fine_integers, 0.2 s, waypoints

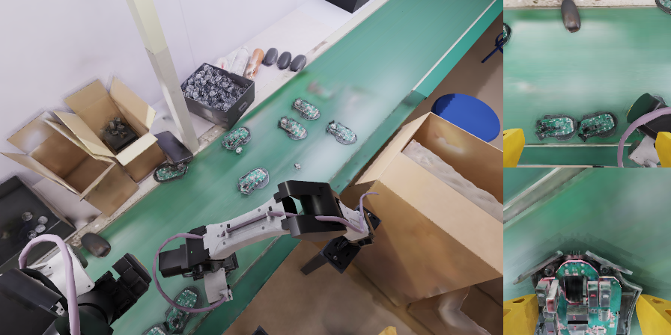R 227 105 17, -2 -2 -100, 49 87 -2, 65. L 276 268 319, 47 -3 -88, -2 -100 2, 90. Camera 80 115 811, 33 -34 -88, -72 -70 0
22748,10491,1746,-7931,-30271,316,6503,27609,26823,31917,30263,-276,7496,8970

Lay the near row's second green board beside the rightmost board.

23849,9815,6240,-9038,-30118,-131,6050,26724,26697,29439,30088,-2469,6498,8908
